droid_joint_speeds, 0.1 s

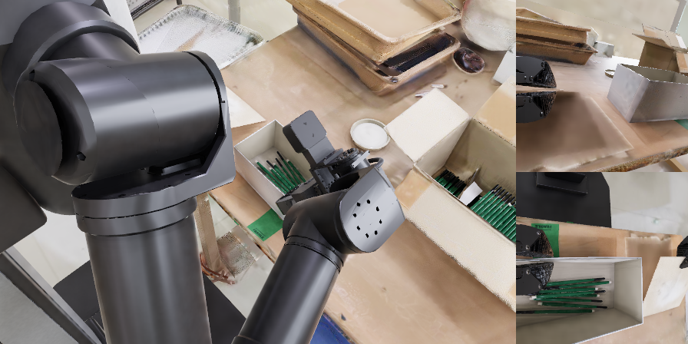R joints 21 -33 1 -127 24 21 82, 263 -174 68, 2 57 -82, 100 -3 0, 5. L joints 27 60 -37 -119 -46 10 18, 288 127 64, 72 -60 -34, -42 1 -91, 2. Camera -91 -473 803, 40 42 -81, 73 -69 0

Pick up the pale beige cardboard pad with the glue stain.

[0.00, 0.00, 0.00, 0.00, 0.00, 0.00, 0.00, 0.96, -0.02, -0.04, -0.03, 0.05, -0.03, -0.01, 0.00, 0.81]
